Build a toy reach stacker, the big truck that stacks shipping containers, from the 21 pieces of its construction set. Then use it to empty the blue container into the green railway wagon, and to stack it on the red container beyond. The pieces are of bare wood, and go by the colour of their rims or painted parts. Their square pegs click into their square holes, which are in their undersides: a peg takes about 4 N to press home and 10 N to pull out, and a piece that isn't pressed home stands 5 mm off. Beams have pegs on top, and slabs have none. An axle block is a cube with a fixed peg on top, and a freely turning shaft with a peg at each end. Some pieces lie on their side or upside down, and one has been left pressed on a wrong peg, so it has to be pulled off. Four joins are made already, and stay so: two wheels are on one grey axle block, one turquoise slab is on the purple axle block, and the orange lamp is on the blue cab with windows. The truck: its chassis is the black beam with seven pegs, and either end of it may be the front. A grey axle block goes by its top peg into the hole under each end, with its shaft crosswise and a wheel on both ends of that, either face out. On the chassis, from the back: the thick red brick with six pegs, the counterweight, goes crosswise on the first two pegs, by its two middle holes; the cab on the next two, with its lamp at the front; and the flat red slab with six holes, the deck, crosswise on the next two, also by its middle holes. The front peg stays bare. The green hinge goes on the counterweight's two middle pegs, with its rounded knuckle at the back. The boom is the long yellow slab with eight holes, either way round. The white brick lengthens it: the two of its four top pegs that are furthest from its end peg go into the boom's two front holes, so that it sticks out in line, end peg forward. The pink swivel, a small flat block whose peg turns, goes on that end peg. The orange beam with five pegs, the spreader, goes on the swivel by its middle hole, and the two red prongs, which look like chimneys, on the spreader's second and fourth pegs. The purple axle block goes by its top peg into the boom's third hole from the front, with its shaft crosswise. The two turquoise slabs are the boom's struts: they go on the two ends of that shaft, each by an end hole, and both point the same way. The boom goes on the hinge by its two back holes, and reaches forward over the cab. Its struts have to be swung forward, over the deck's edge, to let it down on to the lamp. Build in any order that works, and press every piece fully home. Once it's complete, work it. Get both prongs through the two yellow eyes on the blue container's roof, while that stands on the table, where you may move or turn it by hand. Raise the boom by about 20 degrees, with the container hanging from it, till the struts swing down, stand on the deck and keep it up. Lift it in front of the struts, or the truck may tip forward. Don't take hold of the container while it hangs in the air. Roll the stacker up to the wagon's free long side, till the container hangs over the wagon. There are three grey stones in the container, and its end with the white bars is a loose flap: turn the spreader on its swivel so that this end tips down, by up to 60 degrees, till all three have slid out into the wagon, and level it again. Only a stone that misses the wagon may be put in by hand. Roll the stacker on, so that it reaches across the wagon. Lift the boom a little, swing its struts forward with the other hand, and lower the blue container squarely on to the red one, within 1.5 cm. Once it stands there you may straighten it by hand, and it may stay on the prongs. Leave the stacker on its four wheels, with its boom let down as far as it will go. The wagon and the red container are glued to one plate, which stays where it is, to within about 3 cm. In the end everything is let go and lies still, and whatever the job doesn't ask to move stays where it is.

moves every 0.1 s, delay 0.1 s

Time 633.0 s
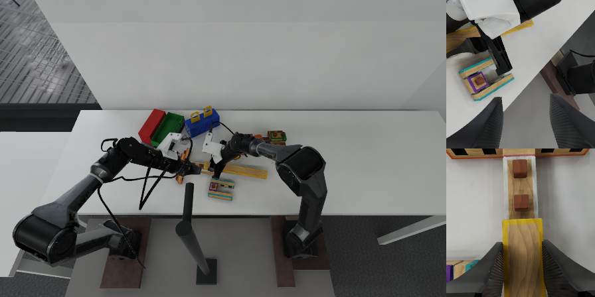C557 R488713364453588510516497599031 L479673337575566509561438450038

R501503499
R501503499
R501503500
R501503499
R501503499
R501503500
R501503500
R501502499
R501502500
R501502500
R501502499
R501506498498500499490
R502509497497499498490
R505516494496499496490
R507524490494498495490
R509528488493498494490
R511531485492498493490
R511528485492498493490
R511527486493498493490
R510527486493498494490
R510527486492498494490
R506517491495499496490
R502507496498499498490
R500501499499500500490
R498496501500500501490
R499497501
R499498501
R499498500
R499498500
R499498501
R499498501
R499498500
R499498500
R499498500
R499498500
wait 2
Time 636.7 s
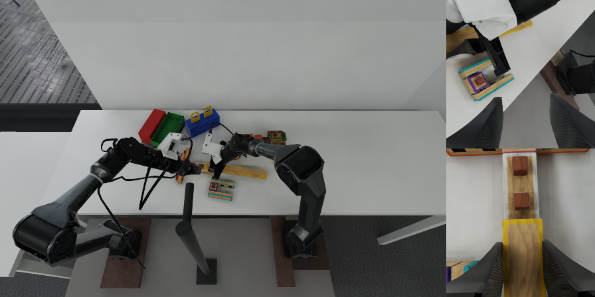C557 R488714364453588510516497599031 L479673337575566509561438450038

hold
R500484499 L486499506504496502500
R500470499 L472498512508493503500
R500468500 L471500512508493504500
R491465491 L467503511508493505500
R482466482504501503490 L464504512508492505500
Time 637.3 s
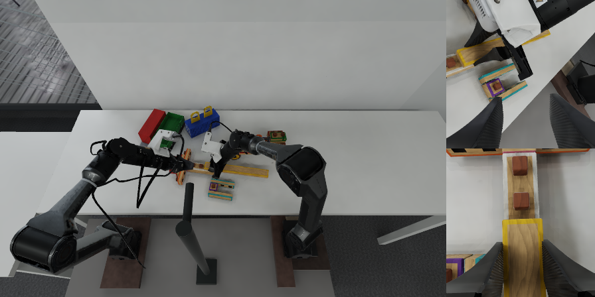C557 R488709362456589506515500599031 L471671342572566522566444450038

R481471480503502503490 L468504510507493505500
R479481477503501503490 L471504509507493505500
R480490478502502502490 L474504508506494504500
R481494480503502503490 L476504508505494504500
R483494485503503503490 L480505507504496503500
